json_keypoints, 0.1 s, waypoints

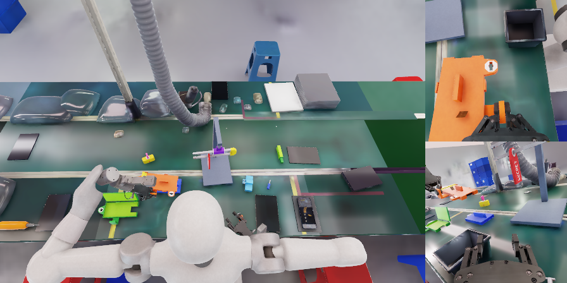R 191 -142 111, 77 64 7, 63 -74 -24, 46. L 293 237 195, 0 -57 -82, -100 4 -2, 8. Camera -97 -16 1244, 55 -3 -84, -4 -100 2
{"right": {"points": [98.8, -217.7, 102.3, 170.3, -117.3, 118.8, 211.8, -165.8, 103.3]}, "left": {"points": [293.5, 304.7, 293.7, 278.9, 237.2, 194.6, 306.9, 236.0, 195.3]}}

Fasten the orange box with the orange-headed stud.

{"right": {"points": [71.9, -246.3, 76.5, 160.2, -159.4, 63.8, 191.3, -217.1, 56.6]}, "left": {"points": [299.4, 296.7, 293.6, 282.4, 232.0, 193.4, 302.4, 230.8, 192.8]}}
